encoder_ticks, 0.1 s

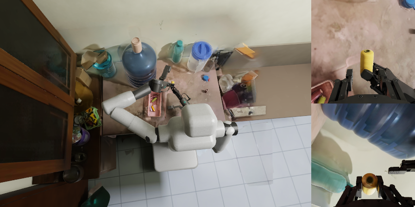R joints -19 7 -31 -113 -128 0 2, 408 38 178, 87 49 2, -29 47 83, 23. L joints -106 54 107 -121 -139 31 36, 411 56 227, 37 -45 -81, -48 -84 25, 42. Camera -104 215 1419, 29 -3 -96, -8 -100 0
1831,2129,1696,757,596,2050,2066,23,847,2661,3271,677,470,2395,2453,42

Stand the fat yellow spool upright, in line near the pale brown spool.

1831,2136,1735,747,669,2036,2109,13,847,2661,3271,677,470,2395,2453,44
